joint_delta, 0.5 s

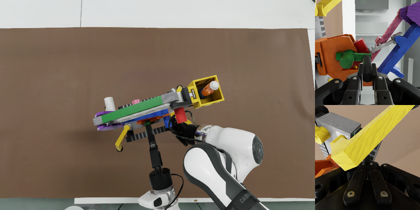R joints 23 4 11 -139 70 157 32, 441 -58 59, 14 56 -81, -83 -38 -41, 0. L joints 31 -51 -101 -136 68 132 126, 410 18 171, 97 22 2, -2 0 100, 16. Camera 462 0 748, 11 0 -99, 0 -100 0

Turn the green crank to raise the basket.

R502516502505512513488499 L489513510475488492505484
